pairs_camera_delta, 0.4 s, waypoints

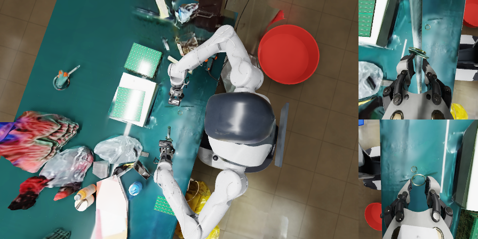R -22 -116 1375, -5 67 74, -97 -22 13, 35. L -68 148 1336, 6 -69 72, 100 8 -1, 17. Camera 1505, 0 -7 -100

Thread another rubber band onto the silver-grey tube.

R: position x=-29 y=+77 z=-67 rotation rx=-14.2 ry=-1.4 rz=+0.3 grip=-3 | L: position x=+0 y=+0 z=+0 grip=-17
